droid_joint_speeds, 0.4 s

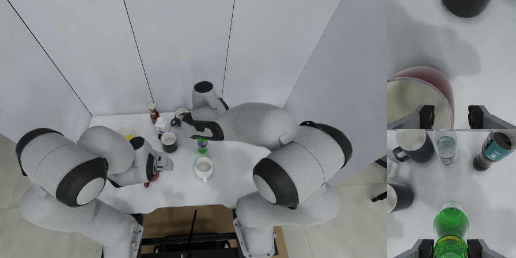R joints 9 -10 20 -146 5 136 69, 391 -96 235, 0 0 -100, 0 -100 0, 32. L joints -29 -2 -10 -172 -43 171 58, 258 146 81, -1 -12 -99, -17 -98 12, 34. Camera -151 -41 1105, 53 -1 -85, -6 -100 -2

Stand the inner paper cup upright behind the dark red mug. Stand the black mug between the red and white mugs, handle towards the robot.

[0.00, 0.00, 0.00, -0.01, 0.00, 0.00, 0.00, 1.00, 0.17, -0.42, -0.01, -0.08, 0.57, -0.33, -0.43, 0.56]
